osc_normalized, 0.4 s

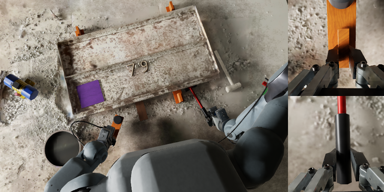R 154 -341 27, 29 8 -95, 27 -96 0, 22. L 166 220 82, 21 -14 -97, -53 -85 0, 14. Camera 140 43 1331, 16 -3 -99, -21 -98 0

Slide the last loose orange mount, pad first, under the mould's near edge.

[0.000, 0.002, 0.000, 0.000, 0.000, 0.000, 1.00, 0.014, -0.050, 0.001, 0.013, 0.000, 0.447, 1.00]
